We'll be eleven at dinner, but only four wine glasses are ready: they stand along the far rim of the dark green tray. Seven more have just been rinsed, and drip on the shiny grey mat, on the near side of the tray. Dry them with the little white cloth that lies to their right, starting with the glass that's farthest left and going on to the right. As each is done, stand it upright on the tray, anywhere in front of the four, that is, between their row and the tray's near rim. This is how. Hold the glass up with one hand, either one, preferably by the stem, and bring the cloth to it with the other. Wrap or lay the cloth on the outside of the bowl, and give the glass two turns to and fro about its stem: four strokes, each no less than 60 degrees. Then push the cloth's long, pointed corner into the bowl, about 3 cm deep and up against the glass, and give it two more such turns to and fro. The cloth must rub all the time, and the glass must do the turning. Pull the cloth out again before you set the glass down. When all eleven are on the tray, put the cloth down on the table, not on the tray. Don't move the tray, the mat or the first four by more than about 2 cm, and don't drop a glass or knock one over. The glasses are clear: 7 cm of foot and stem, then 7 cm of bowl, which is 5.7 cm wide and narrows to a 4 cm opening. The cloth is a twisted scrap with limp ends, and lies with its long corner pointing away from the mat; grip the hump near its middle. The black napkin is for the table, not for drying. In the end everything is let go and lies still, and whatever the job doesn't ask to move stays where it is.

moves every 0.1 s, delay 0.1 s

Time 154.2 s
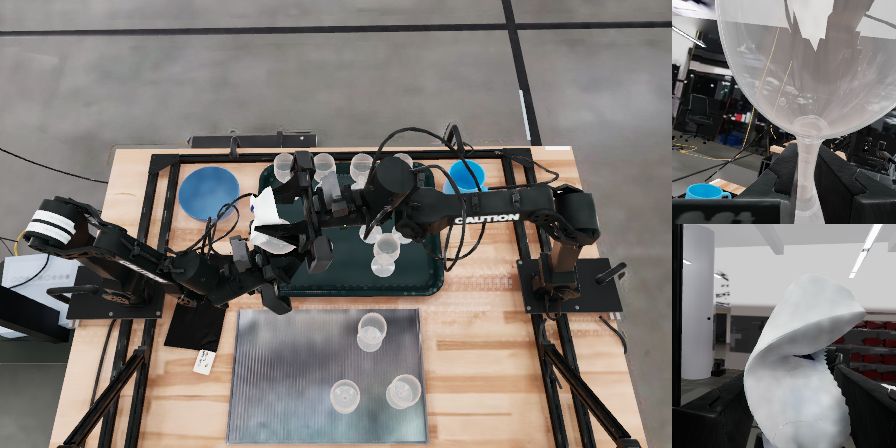C565 R470646326405476478479496598039 L489681331589466530525481405008

L500498498514516499493
L500499497515515499493
L499499496515515500493
L500500498515515500493
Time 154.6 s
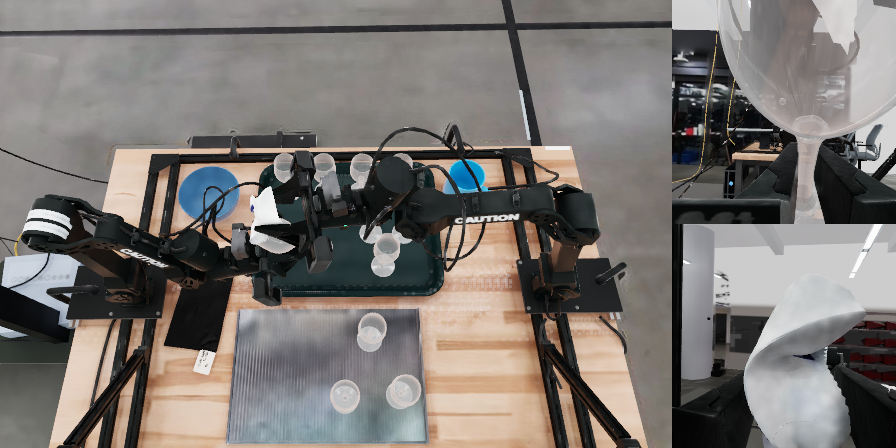C565 R470646326405476478479496598039 L489681330593463503503499400008

L500500497515516500493
L500500497515516500493
L499500497515516500493
L500500497515516500493
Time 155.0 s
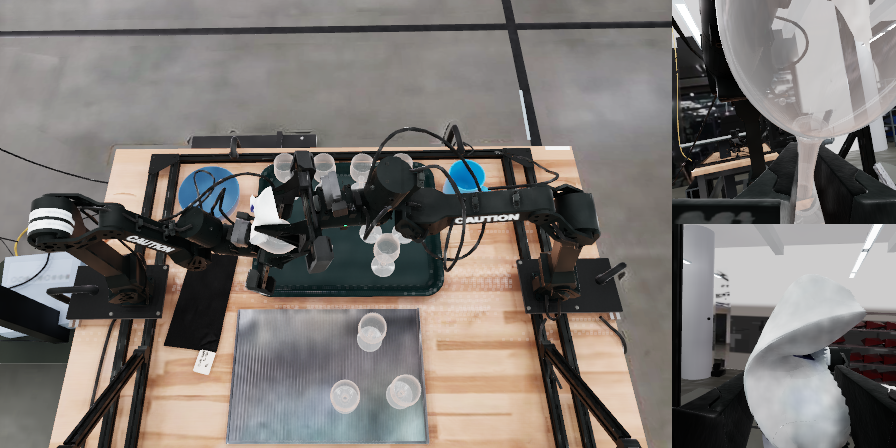C565 R470646326405476478479496598039 L489681329591466476481519404008

L500499497515516499493
L500500498515515499493
L499501498515515500493
L499500500503503500493
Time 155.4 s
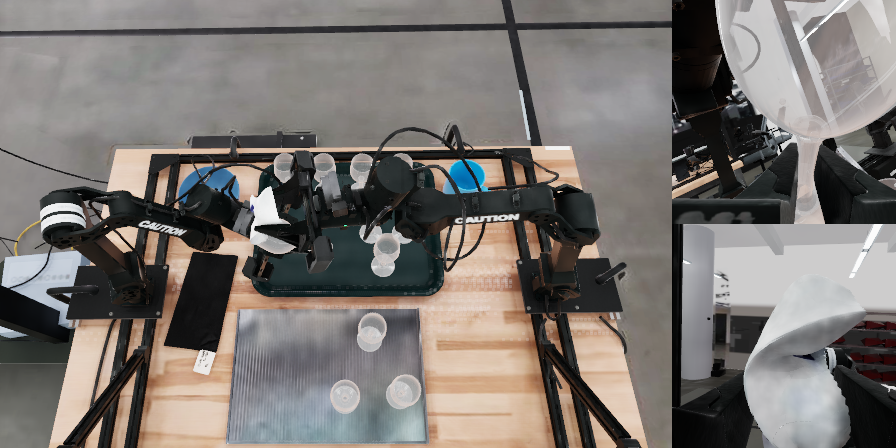C565 R470646326405476478479496598039 L489681328581474447459539418008

L500499501491491500493
L501499502485485500493
L501498502485485500493
L500499502485485500493
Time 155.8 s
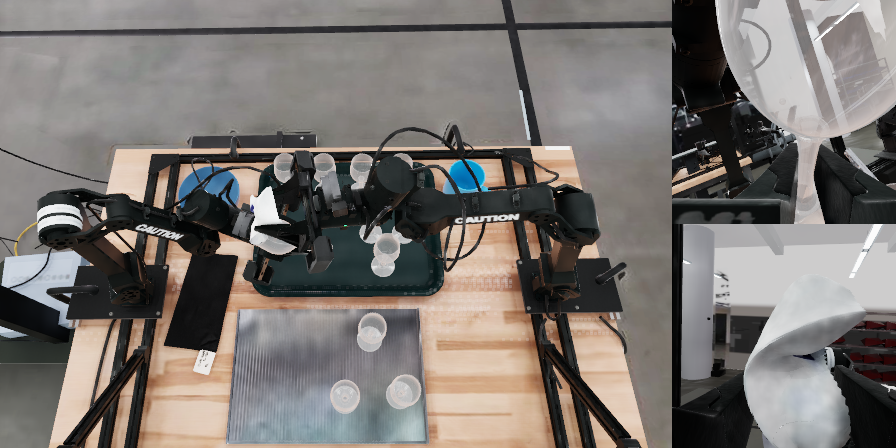C565 R470646326405476478479496598039 L489681328586470459468531411008

L500499503485484500493
L500499503485484500493
L500498503485484500493
L500499502485485500493
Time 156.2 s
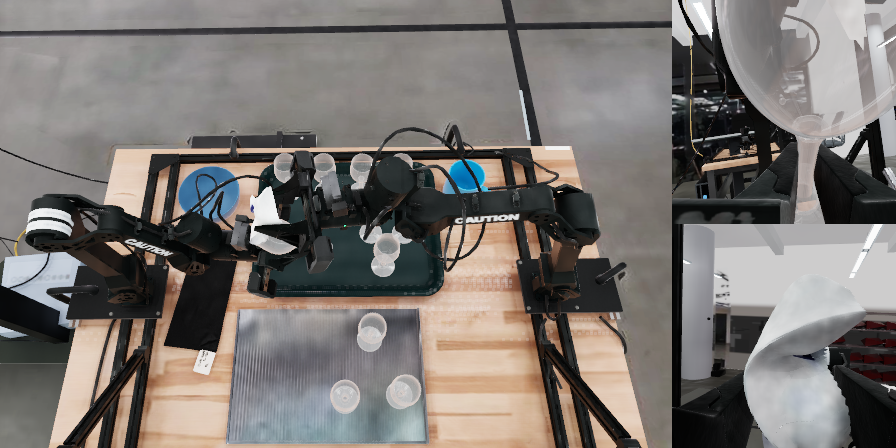C565 R470646326405476478479496598039 L489681329592464485489513401008

L500499503485485500493
L499500503485485500493
L499499503485484499493
L500499502485484499493
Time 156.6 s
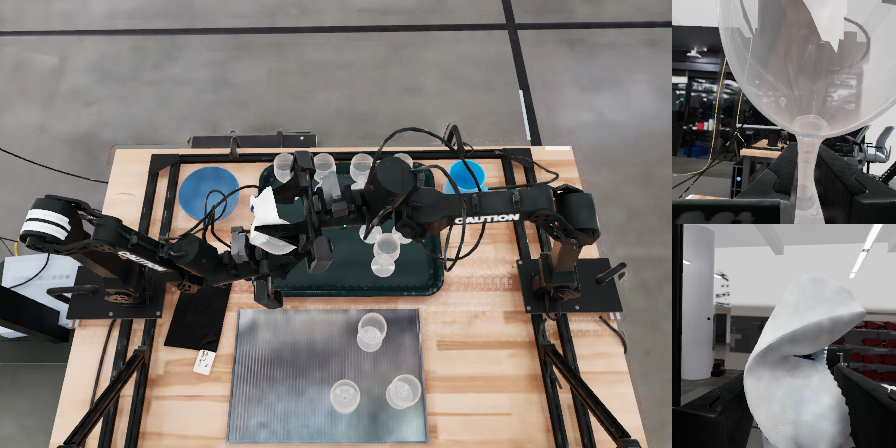C565 R470646326405476478479496598039 L489681330593464509508496400008

L500500503485484500493
L500501502485485501493
L499501503485485501493
L499500502485484500493
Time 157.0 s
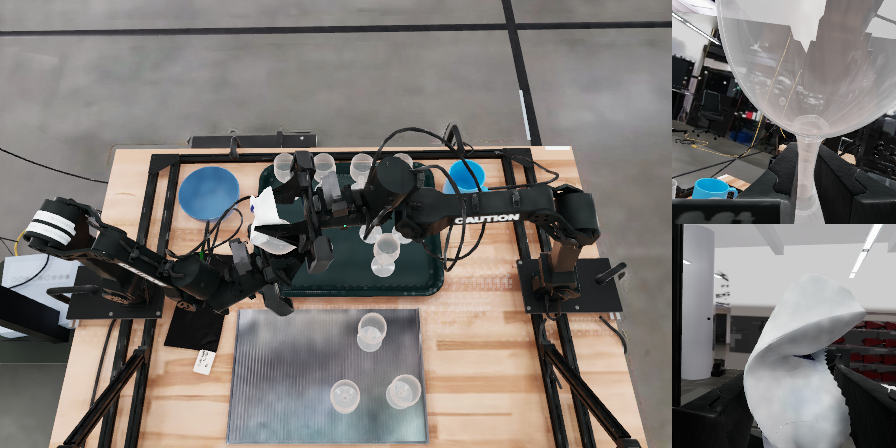C565 R470646326405476478479496598039 L489681331588468536530476407008

L499500502485484500493
L499500502491491500493
L500500501497497500493
hold
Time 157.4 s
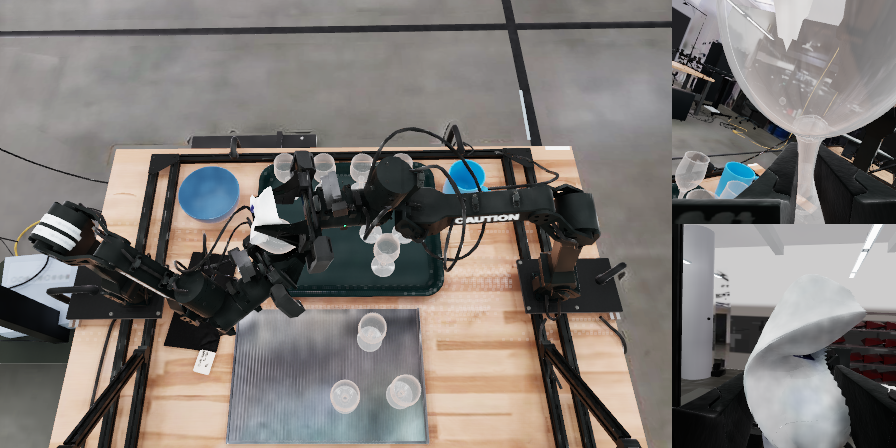C565 R470646326405476478479496598039 L488682332578477557547461421008

hold
hold
hold
L500499499506506499493
L500499498512512499493
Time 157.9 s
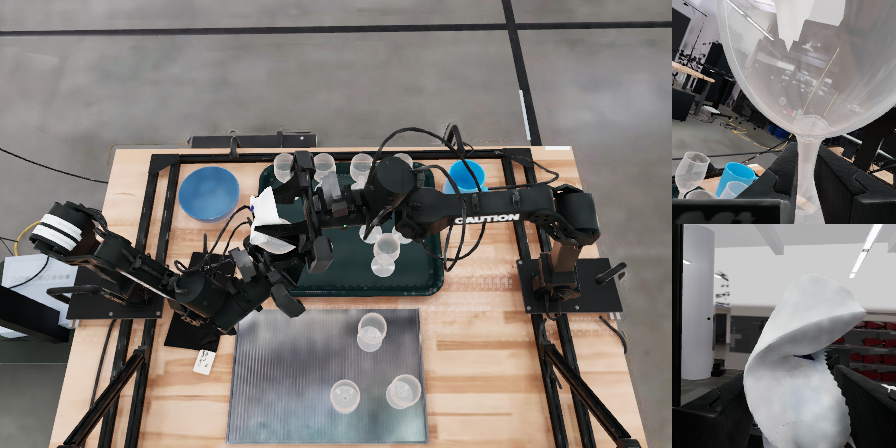C565 R470646326405476478479496598039 L488682332578477557547461421008

L500498498515516500493
L501499498514516500493
L501500498514515500493
L500500498515515500493
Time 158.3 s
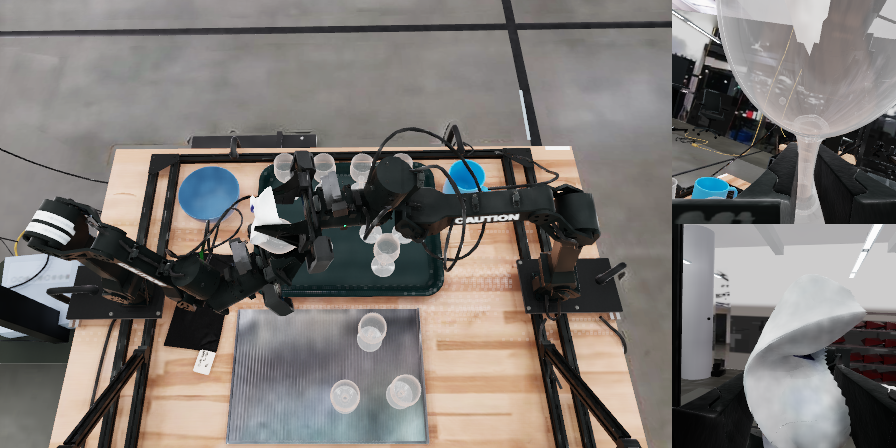C565 R470646326405476478479496598039 L489681331588469537530476408008

L500499498515516500493
L500500498515516500493
L500500498515515499493
L500500497515515499493
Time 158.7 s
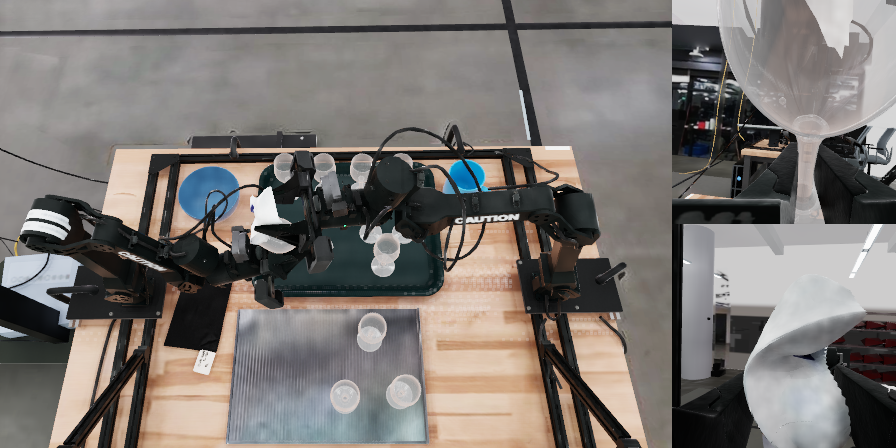C565 R470646326405476478479496598039 L489681330593464510508494401008

L499499497515515500493
L499500497515516500493
L500500497515516500493
L500500497515516500493
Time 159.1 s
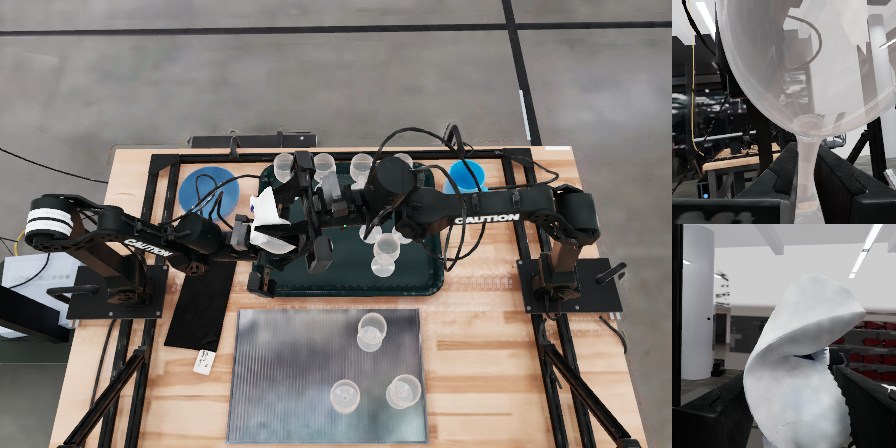C565 R470646326405476478479496598039 L489681329591465479484517403008

L500500497515516500493
L499500498515515500493
L499501498515515500493
L500501498515515500493
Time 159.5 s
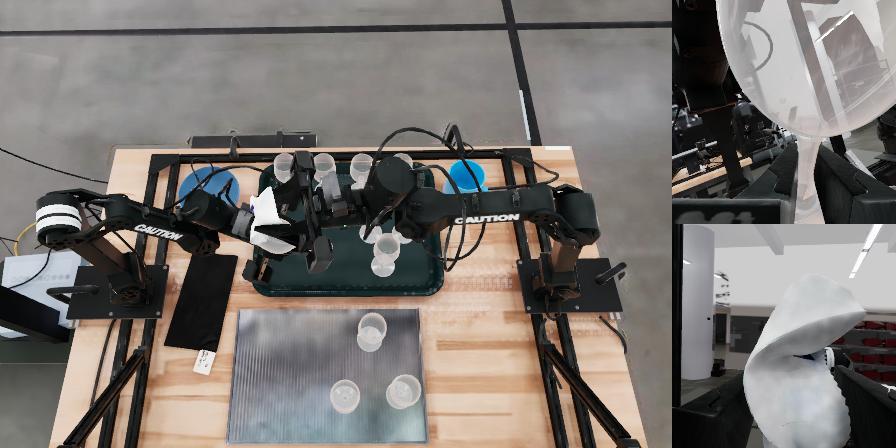C565 R470646326405476478479496598039 L489681328585471456466533412008

L500501500503503500493
L500499502491491500493
L501500502485485500493
L501499502485485500493
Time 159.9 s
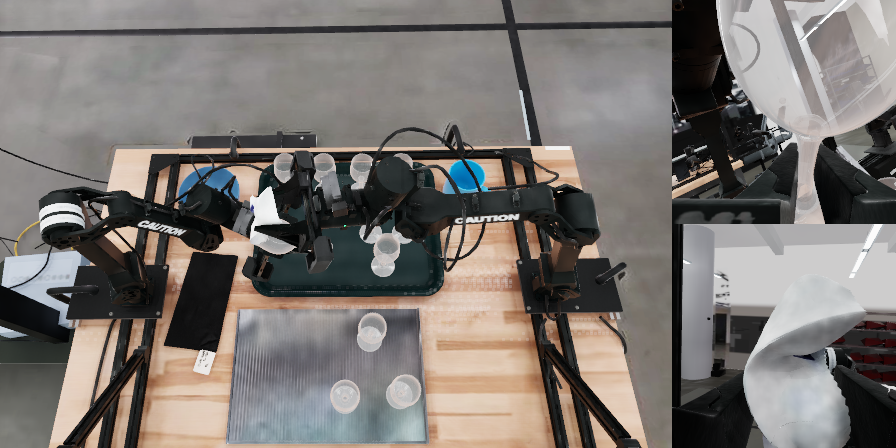C565 R470646326405476478479496598039 L489681328584472453463536414008

L500500502485484500493
L500499503485484500493
L500500503485484500493
L499500503485485500493
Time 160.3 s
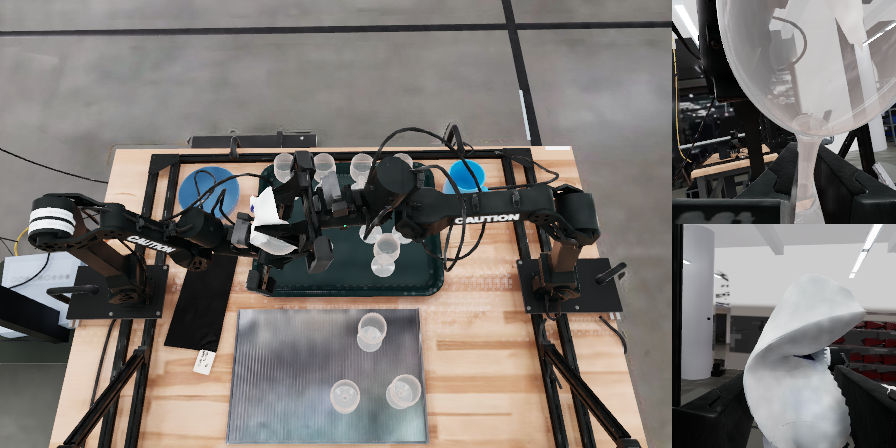C565 R470646326405476478479496598039 L489681329591465479484517403008

L499500504485485500493
L500500503485485501493
L500500502485484501493
L500500503485484500493
